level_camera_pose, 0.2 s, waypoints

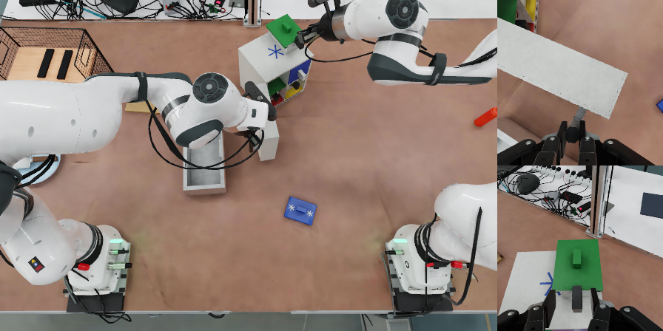R 173 704 691, -38 72 57, 84 0 55, 44. L 5 838 409, 24 96 17, 57 0 -82, 18. Camera 1044, 0 94 34, 100 0 0
R543676423462572557584500555044 L501709352524596517557500418018

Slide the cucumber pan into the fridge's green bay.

R544676422462572558583500555044 L501709353524595517557500418000
